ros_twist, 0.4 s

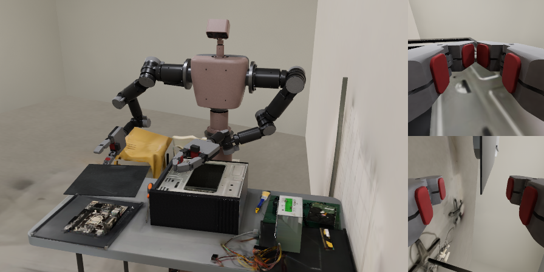R 199 -644 4, 96 -9 -25, 25 -2 97, 106. L 533 -79 169, 94 -32 -10, -32 -95 0, 10. Camera 2072 432 912, -91 -23 -34, -24 97 0

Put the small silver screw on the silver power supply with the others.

right_twist: {linear: {x: 0.000, y: 0.000, z: 0.000}, angular: {x: 0.00, y: 0.00, z: 0.00}}
right_gripper: {position: 0.106}
left_twist: {linear: {x: 0.000, y: 0.001, z: 0.029}, angular: {x: 0.00, y: 0.00, z: 0.00}}
left_gripper: {position: 0.009}
